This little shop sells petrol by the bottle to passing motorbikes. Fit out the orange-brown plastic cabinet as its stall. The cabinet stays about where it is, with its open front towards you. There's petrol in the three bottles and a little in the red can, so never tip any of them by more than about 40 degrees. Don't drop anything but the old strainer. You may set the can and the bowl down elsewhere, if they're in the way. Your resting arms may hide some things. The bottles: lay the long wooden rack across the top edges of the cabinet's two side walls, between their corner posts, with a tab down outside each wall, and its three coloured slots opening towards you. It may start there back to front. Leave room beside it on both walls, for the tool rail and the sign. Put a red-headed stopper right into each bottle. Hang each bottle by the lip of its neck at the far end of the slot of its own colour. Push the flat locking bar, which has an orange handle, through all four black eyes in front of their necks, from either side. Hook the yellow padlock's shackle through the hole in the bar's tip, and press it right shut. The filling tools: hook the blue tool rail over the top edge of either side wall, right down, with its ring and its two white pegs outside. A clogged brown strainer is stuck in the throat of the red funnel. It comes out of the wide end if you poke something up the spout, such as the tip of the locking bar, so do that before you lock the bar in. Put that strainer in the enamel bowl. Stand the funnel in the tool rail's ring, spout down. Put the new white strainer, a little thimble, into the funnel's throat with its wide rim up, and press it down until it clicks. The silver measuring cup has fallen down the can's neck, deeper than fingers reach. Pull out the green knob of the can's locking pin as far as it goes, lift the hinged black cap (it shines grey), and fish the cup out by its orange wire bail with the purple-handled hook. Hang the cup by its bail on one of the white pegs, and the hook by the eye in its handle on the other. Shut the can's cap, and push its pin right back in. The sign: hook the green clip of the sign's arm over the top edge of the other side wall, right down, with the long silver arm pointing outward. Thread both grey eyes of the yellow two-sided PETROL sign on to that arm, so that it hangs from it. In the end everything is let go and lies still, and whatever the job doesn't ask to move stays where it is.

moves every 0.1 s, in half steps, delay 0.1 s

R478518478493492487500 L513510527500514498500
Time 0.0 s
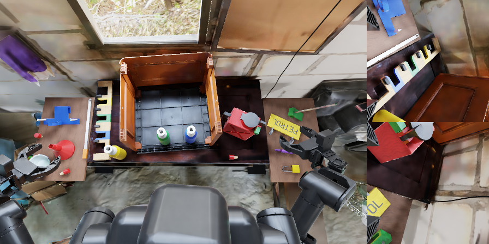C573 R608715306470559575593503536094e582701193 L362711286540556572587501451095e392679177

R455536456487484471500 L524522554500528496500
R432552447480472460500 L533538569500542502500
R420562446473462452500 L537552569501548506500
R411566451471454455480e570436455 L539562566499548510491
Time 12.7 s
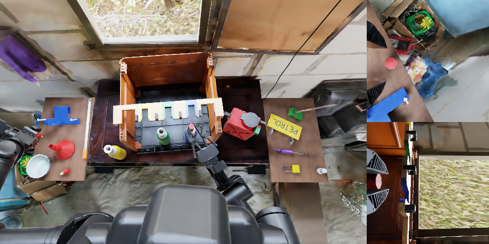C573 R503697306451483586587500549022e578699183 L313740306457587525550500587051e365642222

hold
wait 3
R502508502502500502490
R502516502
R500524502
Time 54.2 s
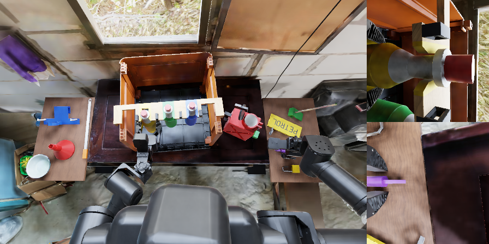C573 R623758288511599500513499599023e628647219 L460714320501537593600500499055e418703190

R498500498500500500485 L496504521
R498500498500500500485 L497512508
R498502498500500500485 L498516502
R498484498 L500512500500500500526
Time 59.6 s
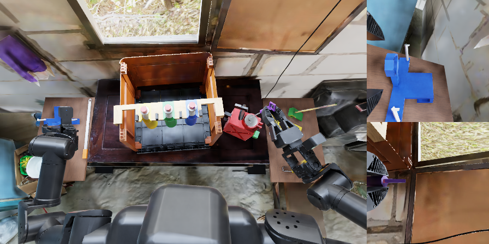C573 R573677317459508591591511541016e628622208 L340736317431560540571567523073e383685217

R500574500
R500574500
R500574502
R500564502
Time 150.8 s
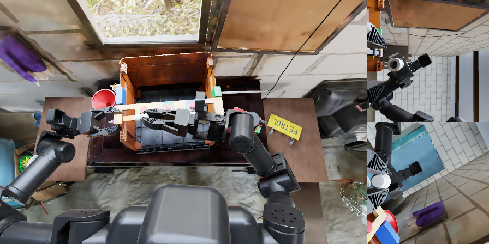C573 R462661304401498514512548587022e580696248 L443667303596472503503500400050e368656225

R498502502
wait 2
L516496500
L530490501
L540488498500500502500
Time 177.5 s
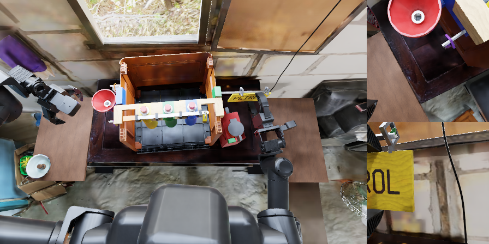C573 R574710346478506597493599492080e581704202 L389688317502600497449498414095e372610239

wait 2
R492502499
R484500498
R472500497
R468498497e506498495
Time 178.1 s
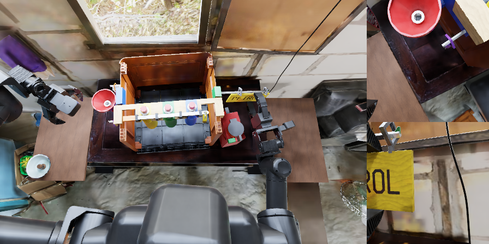C573 R572710346479507597494599492080e580704201 L389688317502600497449498414095e372610239

R474504499e514494497
R480510498
R486514497
R490516499
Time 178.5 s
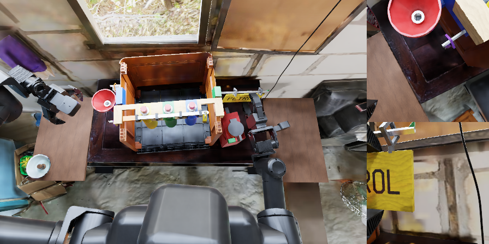C573 R567711346478506597494599492080e581704201 L389688317502600497449498414095e372610239

R494512499500498500515
R498506500500498500515e516494500
R500500500500500500513e520492500
R500502500500500500507
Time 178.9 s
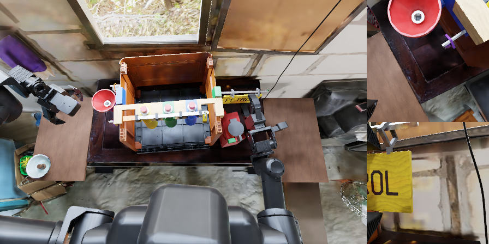C573 R566713346478506597494599492089e581703200 L389688317502600497449498414095e372610239

R502500476
R511500455
R516500442
R516498442
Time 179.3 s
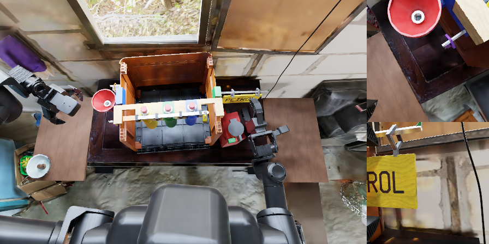C573 R567712340478506597493599492094e583701195 L389688317502600497449498414095e372610239

R514496442
R514496444
R516496438
R517498432
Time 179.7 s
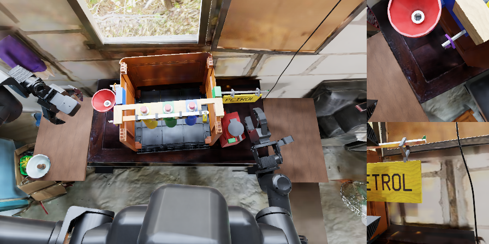C573 R570711329478506597493599493094e584696184 L389688317502600497449498414095e372610239

R522498417
R525496407
R522498421
R516498440
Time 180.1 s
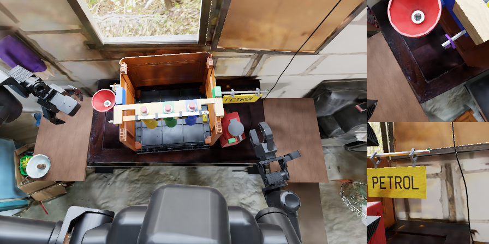C573 R573710312477506597493600493094e584688171 L389688317502600497449498414095e372610239

R509498469
R505502489e509486491
Re510494499
hold
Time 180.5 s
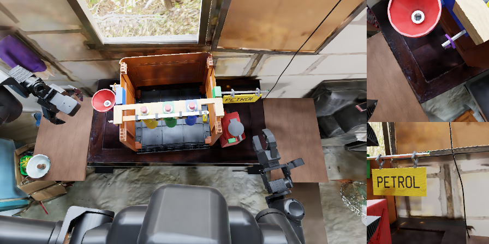C573 R575710307478506597494600492094e584683165 L389688317502600497449498414095e372610239

hold
hold
hold
hold
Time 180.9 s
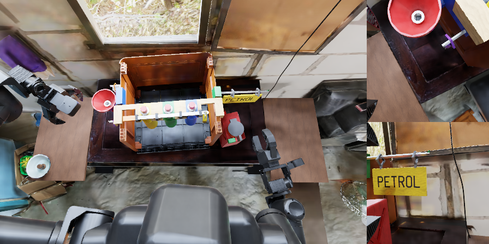C573 R575710307478506597494599492094e585683165 L389688317502600497449498414095e372610239

hold
hold
hold
hold
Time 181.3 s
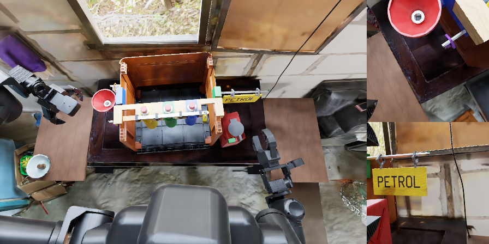C573 R575710307478506597493599492094e585683165 L389688317502600497449498414095e372610239

hold
hold
hold
hold
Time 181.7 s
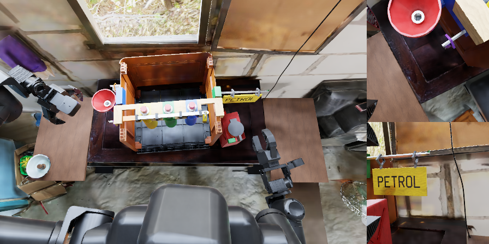C573 R575710307478506597493599492094e585683165 L389688317502600497449498414095e372610239

done
